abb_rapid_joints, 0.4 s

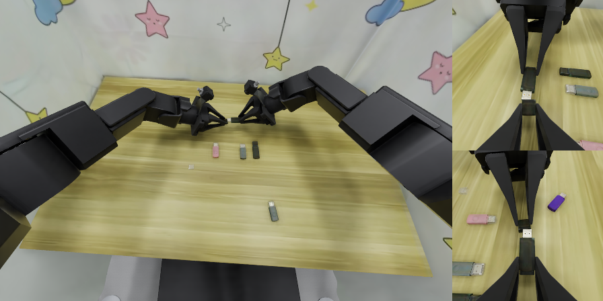R joints -47 18 49 -49 -18 67 12, 603 -46 52, 0 77 -64, 100 0 0, 17. L joints 46 -22 -64 53 29 -51 3, 597 20 47, 11 -88 -46, -99 -13 0, 15. Torso joints 60. Base. Camera 217 23 547, 48 -3 -88, -3 -100 1
T_ROB_R: MoveAbsJ [-46.6,18.4,48.7,-49.4,-18.2,67.3,11.8], vmax, fine, tool0;
T_ROB_R: g_MoveTo 16.9;
T_ROB_L: MoveAbsJ [45.9,-21.6,-63.9,52.9,29.1,-50.7,2.8], vmax, fine, tool0;
T_ROB_L: g_MoveTo 14.9;
Set_torso [60.0];
Set_base [0.0,0.0,0.0];

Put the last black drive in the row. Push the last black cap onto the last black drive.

T_ROB_R: MoveAbsJ [-46.6,18.4,48.6,-49.4,-18.3,67.2,11.9], vmax, fine, tool0;
T_ROB_R: g_MoveTo 0.0;
T_ROB_L: MoveAbsJ [46.6,-21.2,-63.7,52.1,29.4,-51.2,2.9], vmax, fine, tool0;
T_ROB_L: g_MoveTo 0.0;
